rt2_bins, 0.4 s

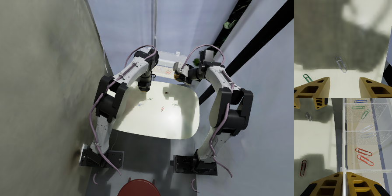R 446 -123 93, 24 70 -67, 97 -16 18, 2. L 400 44 44, -1 -1 -100, 100 -8 -1, 32. Camera 8 16 817, 38 2 -92, 7 -100 1

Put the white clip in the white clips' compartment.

0 128 128 128 128 128 128 255 128 128 128 128 129 128 171
